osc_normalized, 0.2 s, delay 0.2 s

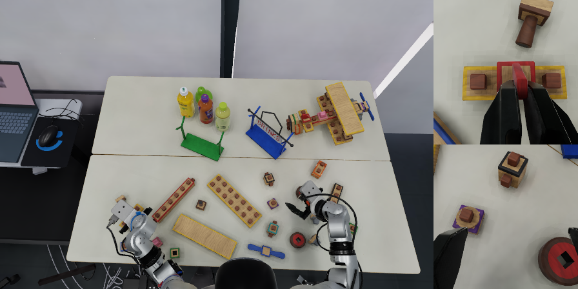R 326 -205 78, 54 53 -65, 70 -71 -1, 81. L 253 364 60, 35 52 -78, 83 -56 0, 6. Camera 41 49 1048, 44 2 -90, 2 -100 -2

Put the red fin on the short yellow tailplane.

[0.000, 0.000, 0.000, 0.000, 0.000, 0.000, -0.99, -0.008, 0.004, -0.030, 0.000, 0.000, 0.000, 1.00]
